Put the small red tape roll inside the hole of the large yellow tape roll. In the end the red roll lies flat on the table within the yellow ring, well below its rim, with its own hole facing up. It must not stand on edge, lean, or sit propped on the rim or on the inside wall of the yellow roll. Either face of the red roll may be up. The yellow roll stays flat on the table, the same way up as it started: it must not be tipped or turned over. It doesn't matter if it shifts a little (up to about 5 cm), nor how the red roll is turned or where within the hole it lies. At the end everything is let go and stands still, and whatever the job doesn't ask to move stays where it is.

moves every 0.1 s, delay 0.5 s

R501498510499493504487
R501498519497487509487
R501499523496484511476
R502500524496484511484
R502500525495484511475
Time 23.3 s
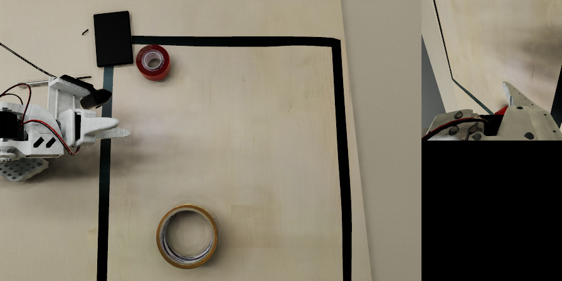C582 R469625273576565506435576505116

R502501524494485510483
R502503525494485510473
R502504526494485511481
R502505525493486510473
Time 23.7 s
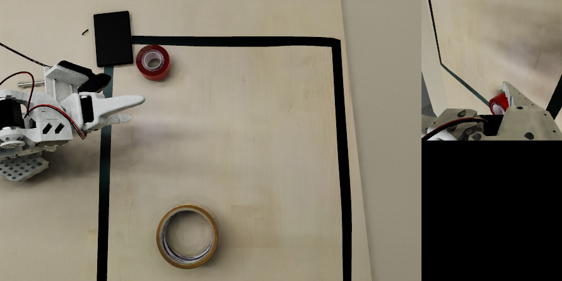C582 R470624280567572516428569491095

R502507522494488509482
R499507516494491508489
R499507512495493506488
R499508511496494505490
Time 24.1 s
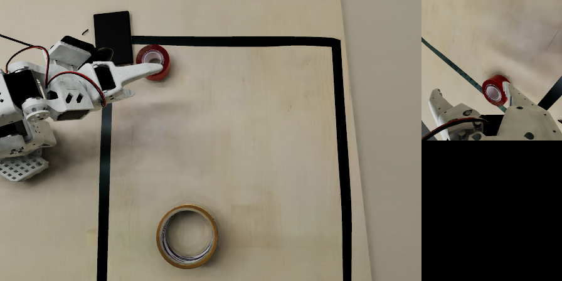C582 R472624290553581524424558470065

R499508509496495505493
R498507507497496504500
R498506506497497504500
R498506506497497504500
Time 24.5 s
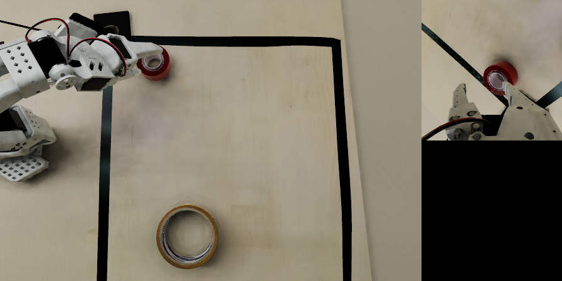C582 R474625299542587525425549455041

R498506506497496504500
R498506505496497504500
R498505502497498503500
R498504500498499502500
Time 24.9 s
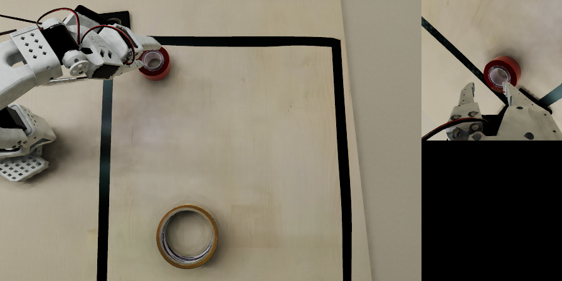C582 R474627303537589525426545450033

R497503499
R497503499
R497503499
R498503500
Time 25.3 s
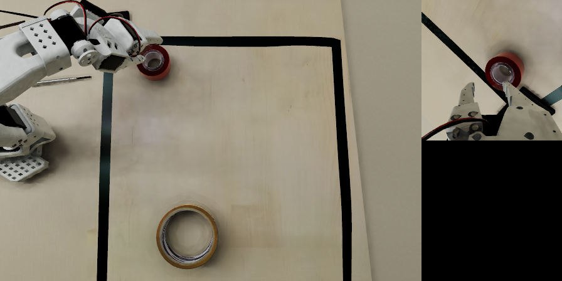C582 R474628305534591524427542446033

R498502500
R498502499
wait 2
R507508502496501505500
R514517504492502510500
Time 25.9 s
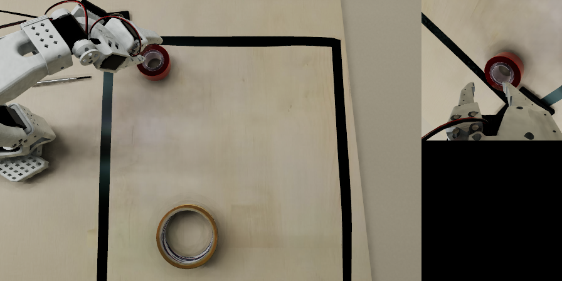C582 R474628305533591523427541445033

R513521504494502508500
R509520504497502504500
R504514501499501502494
R503507501501501499494
R502504500501501499469
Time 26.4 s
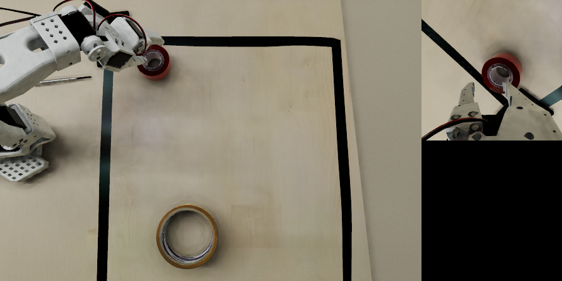C582 R475631306527594519425533443033

R501502499500501500472
R501501498500501500484
R500502498499501501484
R500502499499501501484
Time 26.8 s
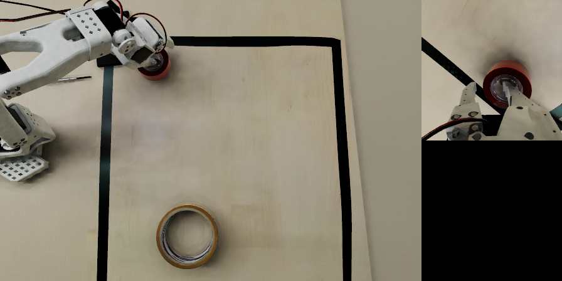C582 R478638308522596515423526442028

R504489482500508500490
R507476467501515499490
R508475461501518499490
R509477468502516497490
R506485477501511498490
R507487476501512498490
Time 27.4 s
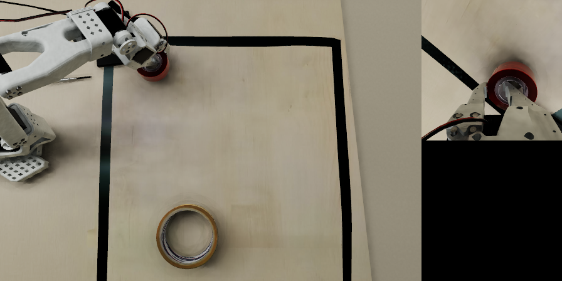C582 R478638307522597514422526443017

R508486470501515498490
R507488478501512498490
R507489478501512497490
R509488470501515497490
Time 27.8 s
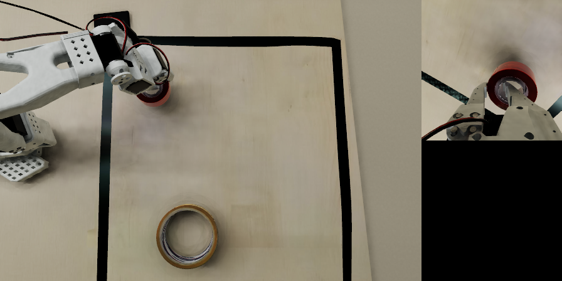C582 R481631293524597509412525461017

R507490478501511497490
R507490479501511497490
R509490470500515497490
R507493477500511497486
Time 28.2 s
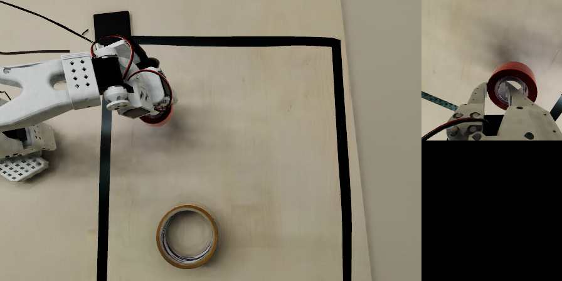C582 R482628283524597505406524476017

R506494478500510498486
R507495469500514499486
R505495475500511499490
R505496476500511499490
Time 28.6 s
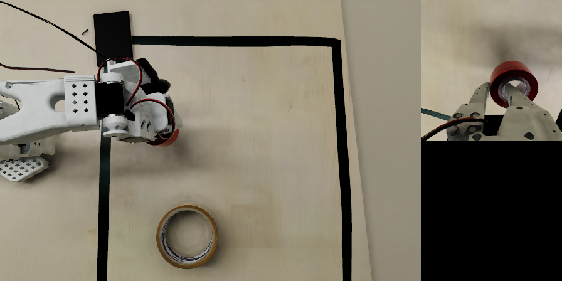C582 R485625273526596501404526493015

R507496469500514499490
R506496472500512498490
R506497473500510498490
R507497469500512499490
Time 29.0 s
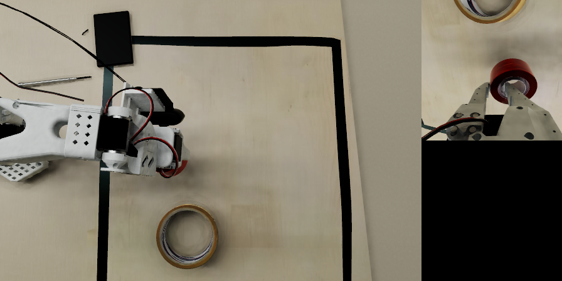C582 R488624262528596497405528510015

R507497468500512498490
R504497482499506498490
R502497486499505499490
R502499482500506499490
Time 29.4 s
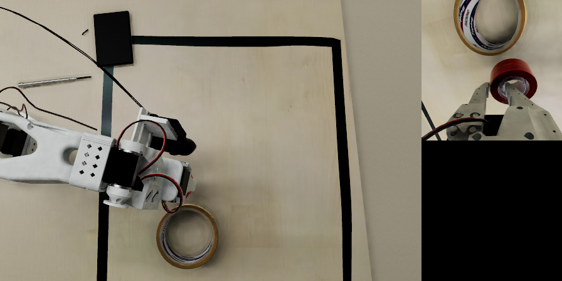C582 R490623251527596492408529526015

R503498480499507498490
R502500484500506500490
R501501486500505500490
R500501488500504500490
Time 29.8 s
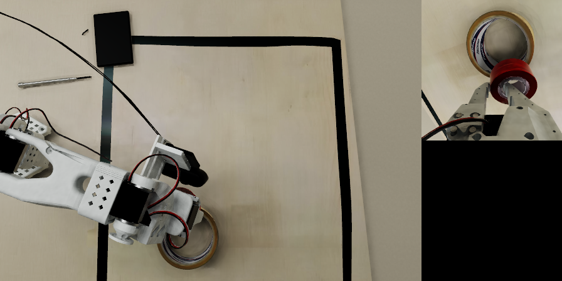C582 R492623243527596489411529535015

R500501489500504500490
R499502488500504500490
R499502488500504501490
R499503489501504501490
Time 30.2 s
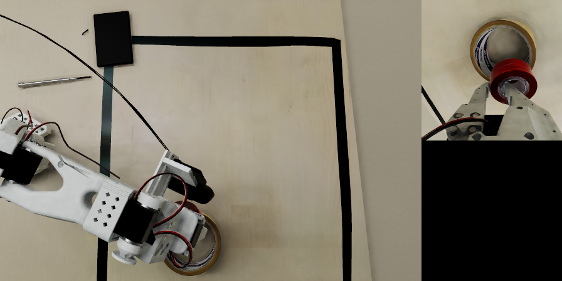C582 R493622238527595487413530540015

R498503493500503500490
R498502495
R498502496
R498502496
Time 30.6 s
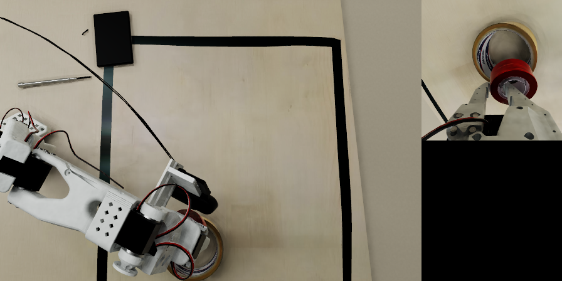C582 R494622235528595486415531542015

R498502495
R498503496
R498503497
R498502498
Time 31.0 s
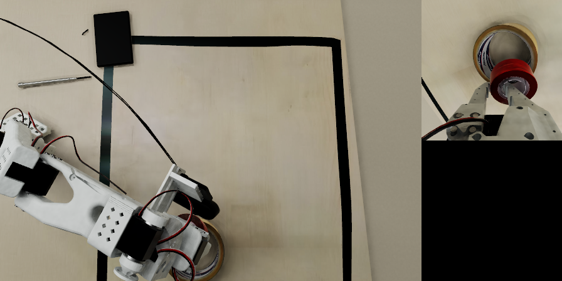C582 R495622233528595486416531543015

R498502498
R498502498
hold
hold
hold
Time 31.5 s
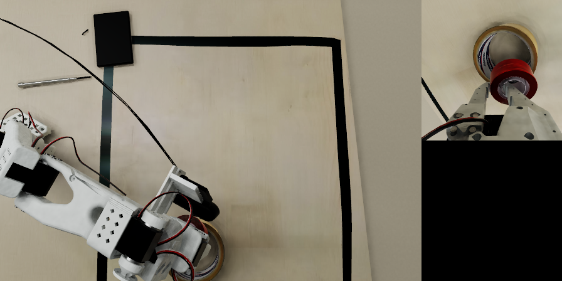C582 R495622233528595485416532544015

hold
hold
R500494499
R499488498499501499490
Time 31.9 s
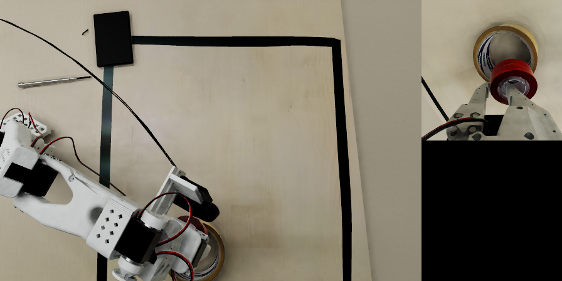C582 R494622233529595485416532544015

R503488494497502494490
R506488493495501492490
R506488493495501492490
R506488495496501493490
R506491496496500494490
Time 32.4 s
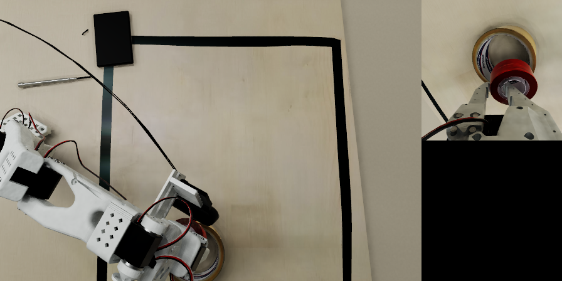C582 R494622231527595485417531546015

R507492497496499494490
R507493497497500495490
R507493497497500495490
R507492500497499496490
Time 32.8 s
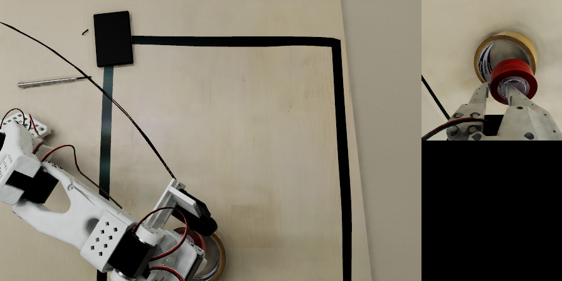C582 R493621228529594482420534549015

R506490502497498496490
R506489503497498496490
R506489504497498496490
R505489504498498496490
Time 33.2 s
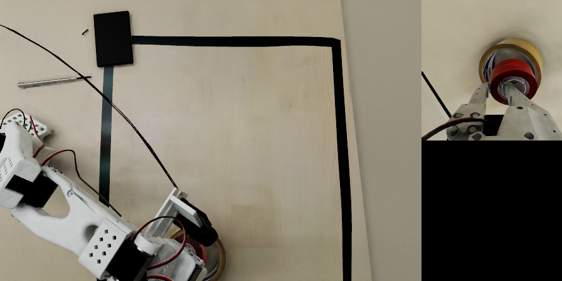C582 R494622225531593480422537550015

R505489504498498496490
R505489503498498497490
R504493503498498498490
R502497501
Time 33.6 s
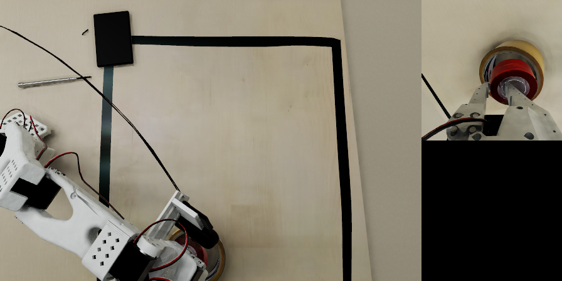C582 R494624224531593480422537551015

hold
R502496500
R501498500
R501498500
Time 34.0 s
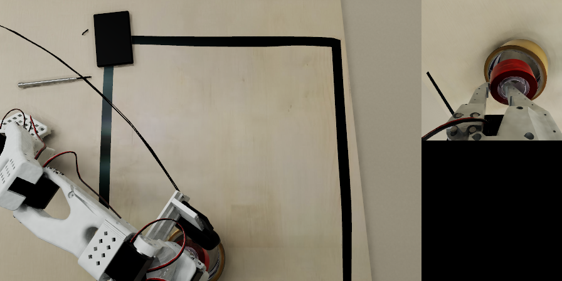C582 R494621224534591478423540550015

hold
hold
hold
hold
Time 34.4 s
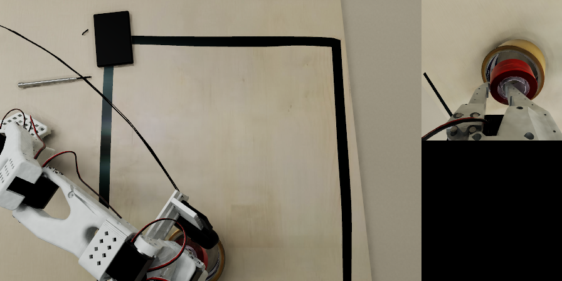C582 R494622224533592479423539550015

R502516500502500502490
R504530499503500504490
R501535500504501506490
R499535501504501506490
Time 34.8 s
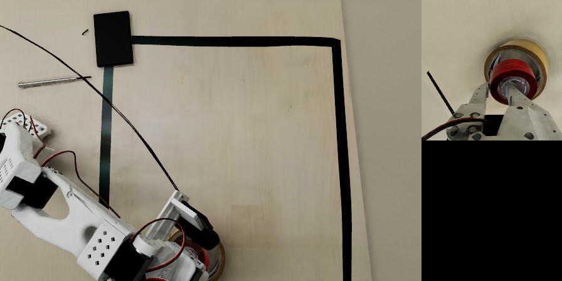C582 R494621224534591478423540550015

R500525500502500504490
R499518501502500503490
R499514501
R498515502502500503490
R497514502502501503514
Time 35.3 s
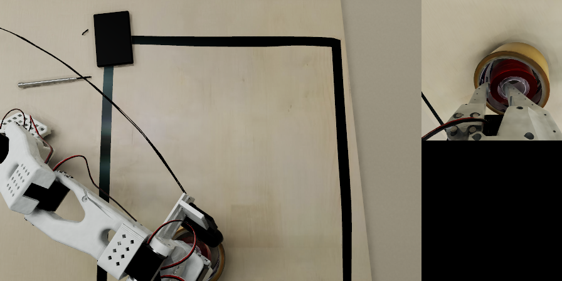C582 R495631224530593481421536550015

R496514502503501504507
R496513502503500504500
R499504501
R498504500
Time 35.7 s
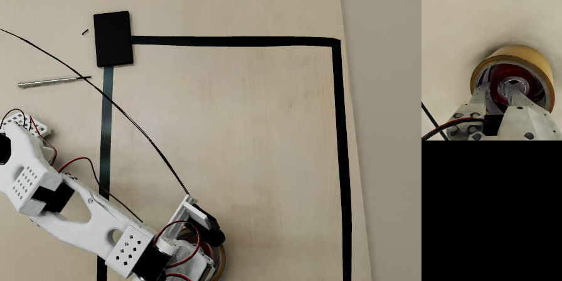C582 R496634223530593481421536550015

R498504501
R498494501500501500500
R498484501
R498472501498500497500
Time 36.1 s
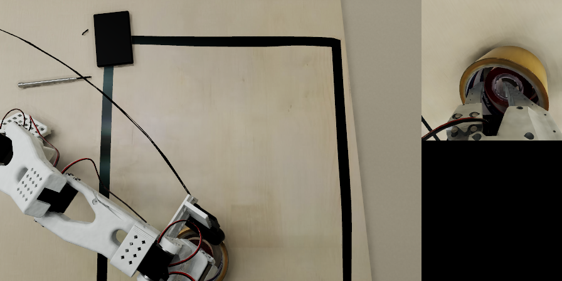C582 R496637224528594482421534551022

R500460500496500493500
R489461506495501492500
R478468513495501492500
R475480515496500494518
R478490513498500497518
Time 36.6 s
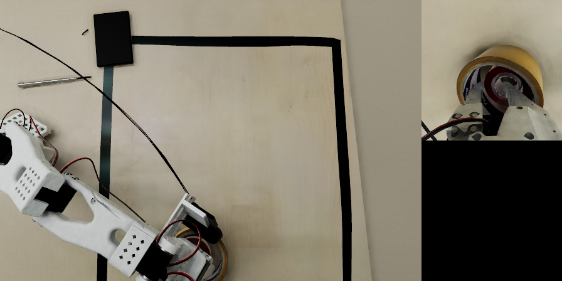C582 R495635224527595483420532551022

R484497509500501499512
R490497506
R491497505
R493497504
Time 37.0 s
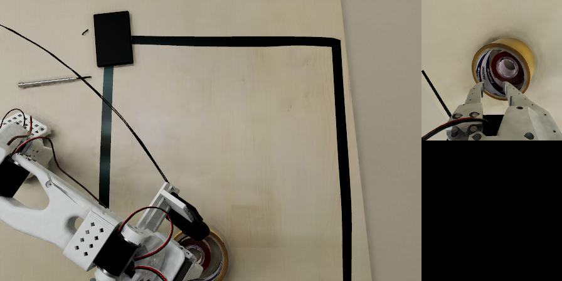C582 R490621227535591477424542549024

R494497503
R494496503
R494496503
R494497503
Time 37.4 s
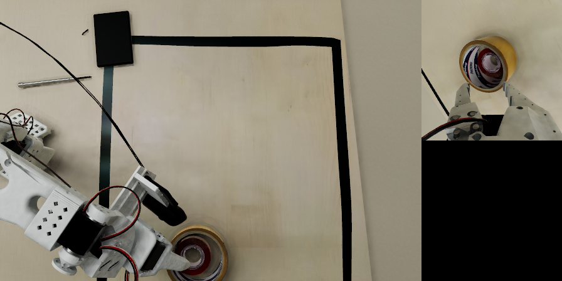C582 R484620231536590477424543549039

R497497502
R499497500
R500498499
R500498500
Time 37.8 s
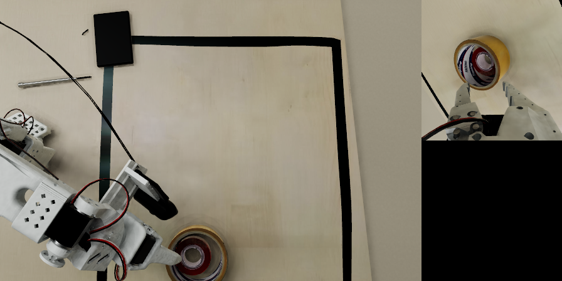C582 R481620233536590477424543549039

R500498500
R500497499
R501498499
hold
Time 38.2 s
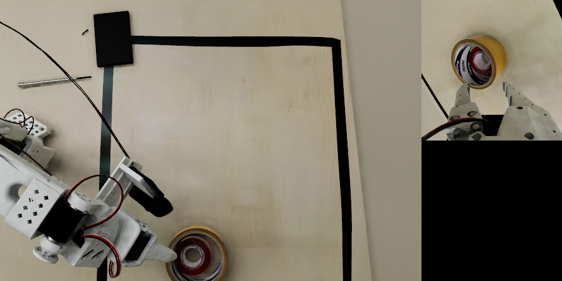C582 R480619234536590477424543549039

hold
hold
hold
hold
hold
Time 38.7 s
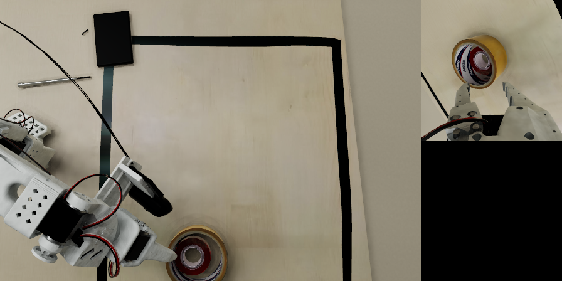C582 R480619234537590477424543548039

hold
hold
hold
hold
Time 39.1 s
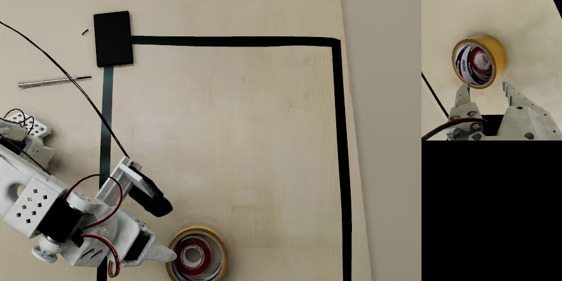C582 R480619234537590477424544548039

hold
hold
hold
hold
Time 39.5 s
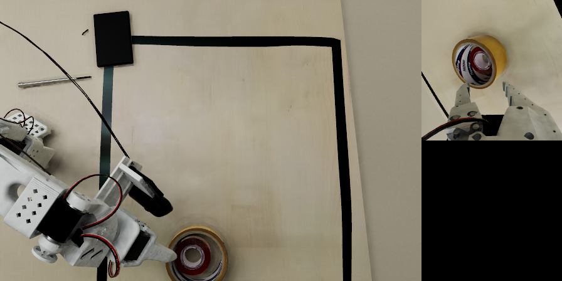C582 R480619234537590477424544548039

done
